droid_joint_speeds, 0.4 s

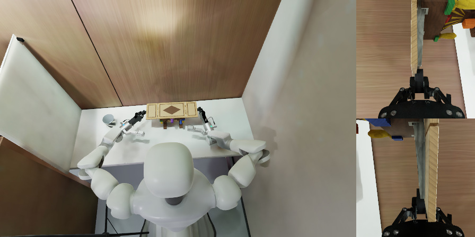R joints 85 48 -127 -90 15 24 -44, 626 -216 155, 97 23 0, 0 0 100, 14. L joints -72 46 108 -58 15 -30 36, 637 193 155, 67 -74 0, 0 0 -100, 14. Camera -136 -29 1298, 52 -2 -85, -7 -100 -3

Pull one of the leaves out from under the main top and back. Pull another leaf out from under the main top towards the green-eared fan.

[-0.01, -0.01, 0.01, -0.02, 0.00, 0.03, 0.00, 1.00, 0.00, -0.01, 0.00, -0.01, 0.00, -0.01, 0.00, 0.57]
